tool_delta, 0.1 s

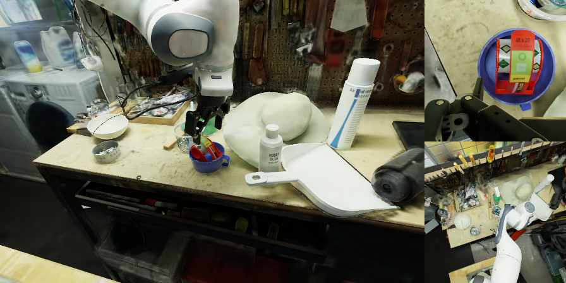R -38 323 517, -15 98 13, 64 -1 77, 88. Camera 425, -4 55 83, 100 8 0

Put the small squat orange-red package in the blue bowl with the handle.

R508499454501501500499
